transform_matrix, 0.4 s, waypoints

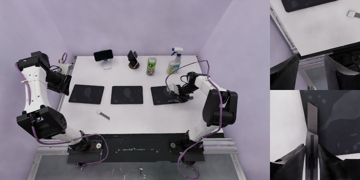R 296 -304 56, 3 38 -92, 100 -6 1, 23. L 257 406 231, 24 -8 -97, -29 -96 1, 45. Camera -112 9 857, 52 -1 -86, -1 -100 0
right matrix: 0.053 0.998 0.031 0.296 0.923 -0.061 0.381 -0.304 0.382 0.008 -0.924 0.056; gripper: 0.023
left matrix: 0.927 -0.291 0.236 0.257 -0.280 -0.957 -0.079 0.406 0.249 0.007 -0.969 0.231; gripper: 0.045

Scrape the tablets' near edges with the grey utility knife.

right matrix: 0.061 0.995 0.083 0.298 0.911 -0.089 0.403 -0.267 0.408 0.051 -0.911 0.066; gripper: 0.000
left matrix: 0.927 -0.291 0.235 0.257 -0.280 -0.957 -0.078 0.406 0.248 0.007 -0.969 0.231; gripper: 0.046
